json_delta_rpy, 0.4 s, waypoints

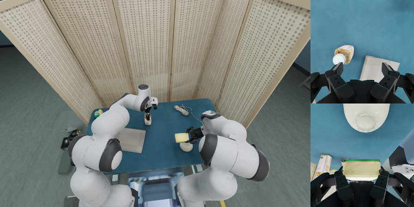R 355 -284 160, 5 78 -62, -100 4 -4, 58. L 548 7 257, -1 -3 -100, -100 2 1, 85. Camera -50 -19 1123, 64 -4 -77, -10 -100 -3

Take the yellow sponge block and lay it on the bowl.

{"right": {"position": {"x": -6.0, "y": -51.6, "z": -41.5}, "rotation": {"roll": 0.3, "pitch": 2.4, "yaw": 1.7}, "grip": 0.21}, "left": {"position": {"x": 54.5, "y": 10.4, "z": -7.3}, "rotation": {"roll": 1.5, "pitch": -0.5, "yaw": 1.0}, "grip": 0.99}}
